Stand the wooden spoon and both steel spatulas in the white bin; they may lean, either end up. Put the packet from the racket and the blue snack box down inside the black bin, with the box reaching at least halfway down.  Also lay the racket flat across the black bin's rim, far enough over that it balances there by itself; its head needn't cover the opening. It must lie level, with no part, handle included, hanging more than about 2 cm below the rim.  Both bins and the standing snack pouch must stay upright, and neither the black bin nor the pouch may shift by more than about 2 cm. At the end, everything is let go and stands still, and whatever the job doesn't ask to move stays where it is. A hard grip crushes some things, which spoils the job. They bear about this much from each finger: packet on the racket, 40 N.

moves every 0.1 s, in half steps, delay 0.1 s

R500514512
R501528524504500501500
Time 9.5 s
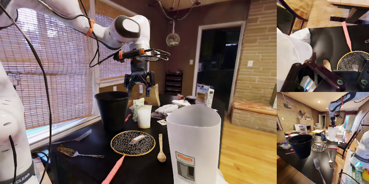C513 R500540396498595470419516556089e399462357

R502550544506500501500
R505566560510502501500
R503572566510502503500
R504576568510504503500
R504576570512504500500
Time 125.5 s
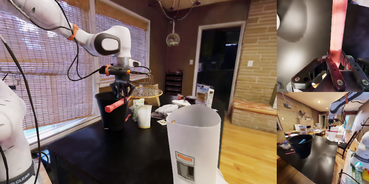C513 R479551427500600504406499535025e384462353

R477496568496492503490
R474500572496490503490
R467502583496488503490
R474500570498492502490
R472500573498492500490
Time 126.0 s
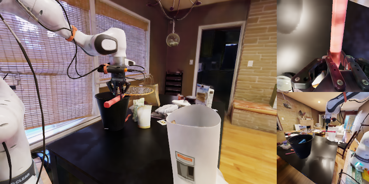C513 R472552439500600502403499526025e387461356

R472502575498490500490
R466504586500488500490
R476502570500492500490
R474502574500492500490
R473504581502492498490
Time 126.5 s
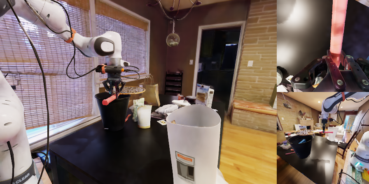C513 R464553451499600501401499516025e390461359

R469504591502490498490
R476504576502494498490
R475506578504492497490
R477510580504492497490
R473510583504490497490
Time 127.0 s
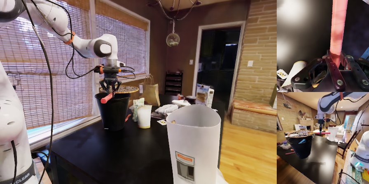C513 R457555463499600502400499508025e393462363

R483508563502494498490
R488512556502494498490
R495516549501496496490
R497518547501496496490
R500514540
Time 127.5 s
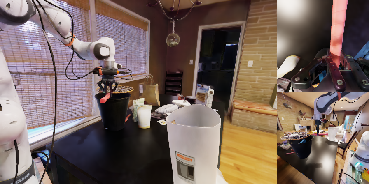C513 R451558471497600502400497501025e396462367

R505516532499496496490
R510516527499498494490
R513516522499498494490
R513516520499496494490
R515516518499496494490
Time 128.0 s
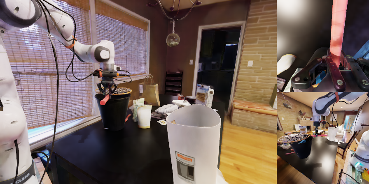C513 R450561474496600502400496499025e398463370

R516516514499496492490
R516514514499496492490
R516510512499496492490
R516508512501498494490
R514504510501498494530
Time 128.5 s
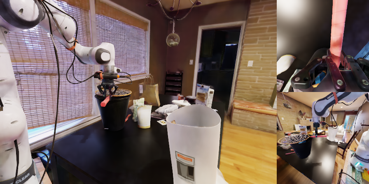C513 R450564474496600501400496498025e399463371

R514502510501498494530
R514500510501498494530
R513500508499498494522
R513500508499498494513
R511502507
